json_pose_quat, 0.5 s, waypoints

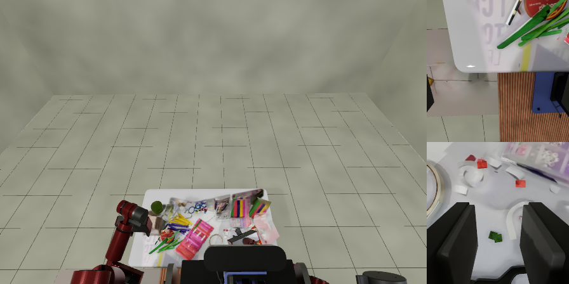R 399 -73 88, 48 20 -86, 37 -93 0, 25. L 367 437 234, 1 -1 -100, -3 -100 1, 78. Camera -88 56 1360, 70 0 -71, -1 -100 -1
{"right": {"position": [0.399, -0.073, 0.088], "rotation": [0.053, -0.946, -0.183, -0.264], "gripper": 0.025}, "left": {"position": [0.367, 0.437, 0.234], "rotation": [0.006, 1.000, -0.017, 0.003], "gripper": 0.078}}

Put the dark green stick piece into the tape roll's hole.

{"right": {"position": [0.396, -0.073, 0.018], "rotation": [0.019, -0.964, -0.062, -0.257], "gripper": 0.024}}
